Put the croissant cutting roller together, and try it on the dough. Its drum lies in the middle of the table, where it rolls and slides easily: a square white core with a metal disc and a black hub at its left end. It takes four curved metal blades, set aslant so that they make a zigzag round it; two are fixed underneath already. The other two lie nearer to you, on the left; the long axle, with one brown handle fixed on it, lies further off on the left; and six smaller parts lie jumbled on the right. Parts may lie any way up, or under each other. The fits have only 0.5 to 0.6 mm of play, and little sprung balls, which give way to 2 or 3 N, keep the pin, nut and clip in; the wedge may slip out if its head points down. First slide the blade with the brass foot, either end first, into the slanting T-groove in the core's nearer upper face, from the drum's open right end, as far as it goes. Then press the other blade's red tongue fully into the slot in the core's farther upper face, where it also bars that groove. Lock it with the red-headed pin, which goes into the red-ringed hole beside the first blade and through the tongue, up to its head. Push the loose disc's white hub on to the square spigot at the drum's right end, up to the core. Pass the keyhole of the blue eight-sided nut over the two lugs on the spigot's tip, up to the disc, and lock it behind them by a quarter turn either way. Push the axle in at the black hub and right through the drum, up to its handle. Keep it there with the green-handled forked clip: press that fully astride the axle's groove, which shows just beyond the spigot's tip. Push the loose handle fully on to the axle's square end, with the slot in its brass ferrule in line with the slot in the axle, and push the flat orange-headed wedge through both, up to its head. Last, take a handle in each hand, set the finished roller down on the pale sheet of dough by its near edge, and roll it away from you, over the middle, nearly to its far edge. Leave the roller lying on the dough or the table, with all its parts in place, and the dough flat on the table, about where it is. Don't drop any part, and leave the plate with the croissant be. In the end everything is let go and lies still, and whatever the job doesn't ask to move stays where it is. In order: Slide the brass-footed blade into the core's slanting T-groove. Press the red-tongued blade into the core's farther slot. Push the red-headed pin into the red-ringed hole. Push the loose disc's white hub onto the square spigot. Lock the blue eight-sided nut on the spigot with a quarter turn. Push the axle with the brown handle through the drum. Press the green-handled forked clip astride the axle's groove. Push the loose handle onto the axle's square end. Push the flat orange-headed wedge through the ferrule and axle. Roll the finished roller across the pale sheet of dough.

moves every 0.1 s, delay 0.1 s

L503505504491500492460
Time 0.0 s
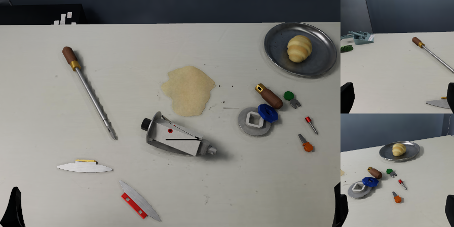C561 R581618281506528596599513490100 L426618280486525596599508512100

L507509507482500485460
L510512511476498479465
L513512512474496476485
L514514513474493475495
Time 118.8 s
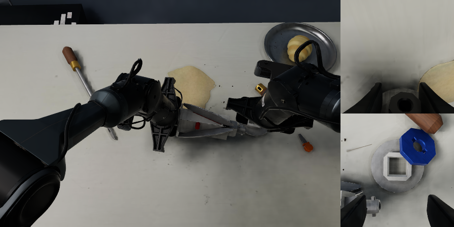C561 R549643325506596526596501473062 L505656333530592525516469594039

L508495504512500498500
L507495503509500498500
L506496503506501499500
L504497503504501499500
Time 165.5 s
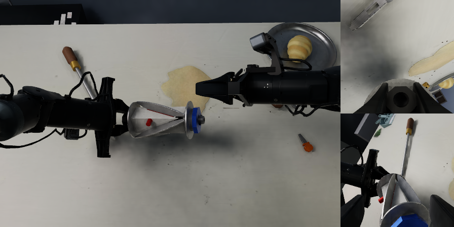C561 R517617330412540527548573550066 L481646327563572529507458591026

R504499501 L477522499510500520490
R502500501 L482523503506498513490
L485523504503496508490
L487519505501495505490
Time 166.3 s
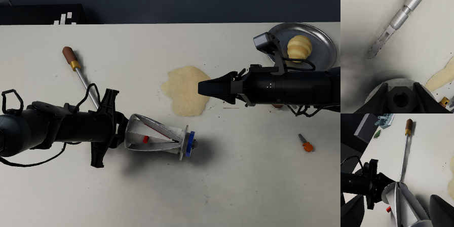C561 R518617330412540527548573549066 L478651325552578535521449584026

L487511503498494504517
L489510502499495504514
L490510502500498505500
L492509500500499504500
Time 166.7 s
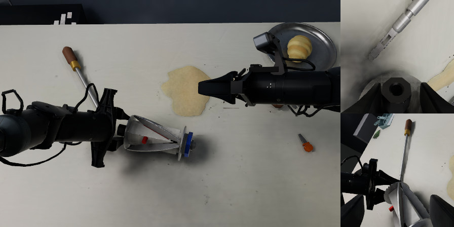C561 R519617330413540528549573548066 L477652326550578536517450585041

L494508499499500503500
L497507497
R487504497502491493534 L488489493499503502500
R474508495505483486534 L479471491500504502500
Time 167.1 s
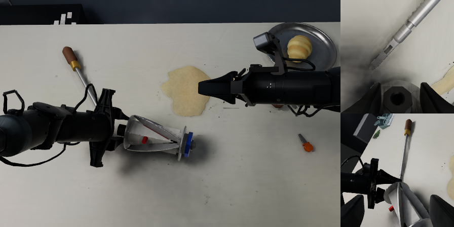C561 R518617330413540527549572549073 L475653326548580537518451585041

R466511494508477481520 L472467505500509504500
R462516493509475479500 L472471520501515507500
R463518494510477478500 L473477533501521513500
R464519495512478478500 L474482538501523517500
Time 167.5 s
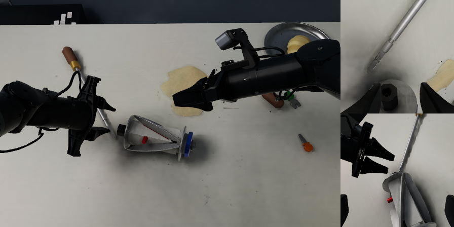C561 R507619327417555510546557568099 L466644330546582533530450582041

R464519495514479478500 L474489537500522521491
R463519496515480477500 L474494535499520524491
R463518497516482477500 L473501535499518526494
R462518497518483478500 L472506535500516528500
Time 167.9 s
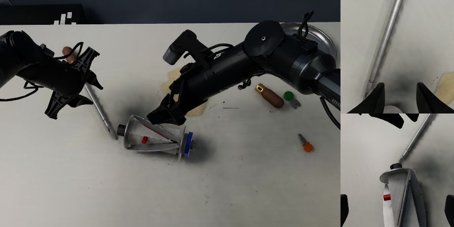C561 R495624324431573501537533587099 L457641344533591525559460570033

R461518498519484479500 L473510535500515529500
R460518499521485479500 L474512535500513530500
R474513501515491486500 L474512536501511530500
R487508503508496493500 L474511536502509531500
